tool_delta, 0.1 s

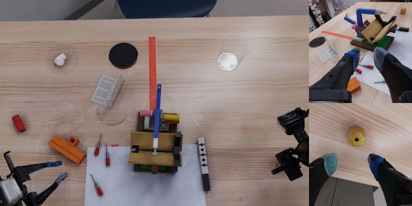R 323 740 116, 4 100 -1, 91 -3 41, 42. L -191 662 90, 86 11 50, 49 14 -86, 19. Camera 814, 0 94 33, 100 0 0

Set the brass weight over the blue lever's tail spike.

R501503506502501507501 L500500500500500500500
